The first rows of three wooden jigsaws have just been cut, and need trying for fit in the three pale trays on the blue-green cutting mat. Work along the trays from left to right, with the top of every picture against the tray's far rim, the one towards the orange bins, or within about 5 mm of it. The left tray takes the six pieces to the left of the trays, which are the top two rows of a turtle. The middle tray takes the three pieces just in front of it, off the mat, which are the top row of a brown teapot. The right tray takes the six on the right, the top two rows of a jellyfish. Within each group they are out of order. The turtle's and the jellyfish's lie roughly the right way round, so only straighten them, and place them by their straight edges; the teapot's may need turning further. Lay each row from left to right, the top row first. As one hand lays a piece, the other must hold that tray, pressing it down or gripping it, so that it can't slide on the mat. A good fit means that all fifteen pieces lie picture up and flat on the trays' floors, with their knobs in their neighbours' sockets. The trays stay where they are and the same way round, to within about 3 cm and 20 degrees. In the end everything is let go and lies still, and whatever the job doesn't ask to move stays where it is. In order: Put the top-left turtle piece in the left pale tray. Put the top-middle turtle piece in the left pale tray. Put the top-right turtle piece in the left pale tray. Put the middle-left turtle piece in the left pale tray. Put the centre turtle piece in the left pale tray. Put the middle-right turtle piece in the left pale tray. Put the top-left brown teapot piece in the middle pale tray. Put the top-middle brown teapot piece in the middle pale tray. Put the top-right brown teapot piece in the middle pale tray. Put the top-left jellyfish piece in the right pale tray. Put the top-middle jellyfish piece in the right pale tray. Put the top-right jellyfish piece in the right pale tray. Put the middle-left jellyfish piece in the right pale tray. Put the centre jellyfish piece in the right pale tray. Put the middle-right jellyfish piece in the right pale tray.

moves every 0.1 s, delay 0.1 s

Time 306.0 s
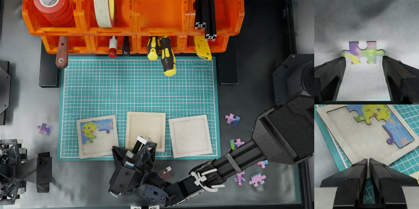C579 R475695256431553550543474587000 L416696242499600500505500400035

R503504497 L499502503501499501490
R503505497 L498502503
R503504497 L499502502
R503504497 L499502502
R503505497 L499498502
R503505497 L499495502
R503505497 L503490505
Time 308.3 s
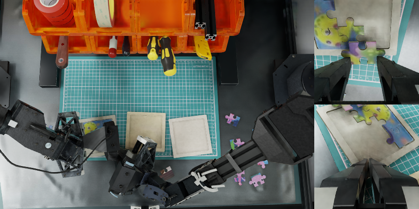C579 R475695256431553550543474587000 L453691260496600505512505401028

R503505497 L517498505
R503505497 L517498506
R503505497 L516497505
R503505497 L516497504
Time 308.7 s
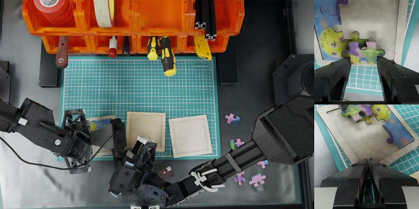C579 R475695256431553550543474587000 L456692262495600505512506401028

R503505497 L515497504
R503504497 L514496504
R503505497 L512496503
R503505497 L511496502
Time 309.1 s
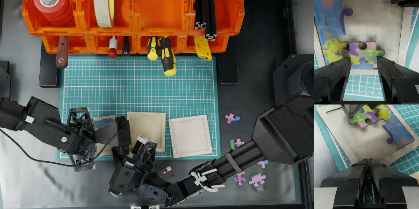C579 R475695256431553550543474587000 L458693263495600505512506401028

R503505497 L510496502
R503505497 L509495502
R503504497 L509494501499499497500
R503505497 L508494500
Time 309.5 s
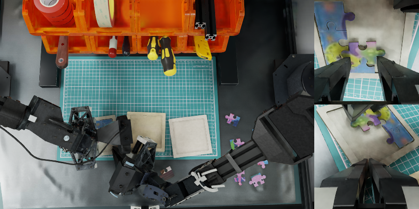C579 R475695256431553550543474587000 L459694263495600505512505401028

R503505497 L508494500
R503505497 L507495500
R503505497 L504496501
R503505497 L502497500
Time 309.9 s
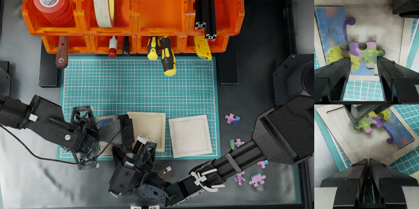C579 R475695256431553550543474587000 L460693263497600504513505401028

R503504497 L501497499
R503505497 L501497499
R503505497 L501498499
R503504497
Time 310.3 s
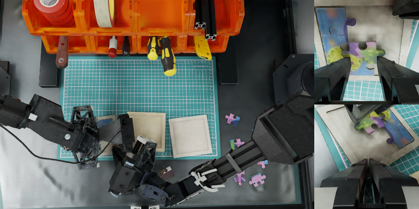C579 R475695256431553550543474587000 L461693263497600504513504401028

R503505497
R503505497
R503505497
R503505497
R503504497 L501501501
R503505497 L503503502500502500500
R503505497 L503503503
R503505497 L502504504
R503505497 L501504503
